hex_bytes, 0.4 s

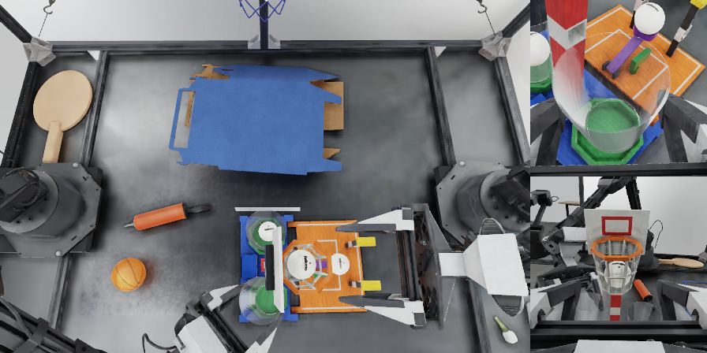R 104 428 8, -99 11 0, -1 -5 100, 80. L -10 579 -54, 69 45 57, 69 -17 -70, 68. Camera 688, -1 96 29, 100 1 0

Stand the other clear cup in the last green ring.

8008008008008008000007CC7D58078008008004F1
